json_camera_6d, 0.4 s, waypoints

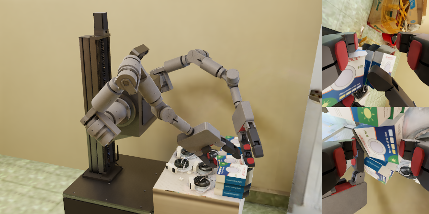R 327 258 1748, 66 51 55, -75 40 53, 106. L 452 256 1704, 14 86 -49, 4 -50 -87, 106. Base. Camera 943, 0 -94 -34
{"right": {"position": [0.327, 0.258, 1.748], "rotation": [-0.047, 0.763, -0.644, -0.746, 0.402, 0.530], "gripper": 0.106}, "left": {"position": [0.452, 0.256, 1.704], "rotation": [0.990, -0.100, 0.099, 0.036, -0.497, -0.867], "gripper": 0.106}, "base": [0.000, 0.000, 0.000]}

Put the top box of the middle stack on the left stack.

{"right": {"position": [0.331, 0.258, 1.748], "rotation": [-0.041, 0.768, -0.640, -0.746, 0.403, 0.531], "gripper": 0.106}, "left": {"position": [0.449, 0.256, 1.704], "rotation": [0.991, -0.079, 0.107, 0.053, -0.504, -0.862], "gripper": 0.106}, "base": [0.000, 0.000, 0.000]}
